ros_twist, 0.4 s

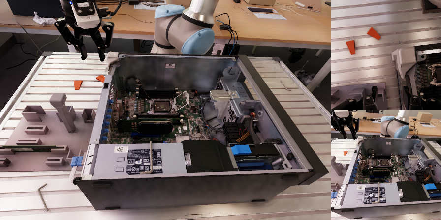R 294 -239 202, -3 1 -100, 12 99 1, 45. Camera 767 -94 484, -68 10 -73, 7 99 7

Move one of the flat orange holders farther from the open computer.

twist: {linear: {x: -0.074, y: -0.110, z: 0.000}, angular: {x: -0.03, y: -0.05, z: -0.07}}
gripper: {position: 0.044}
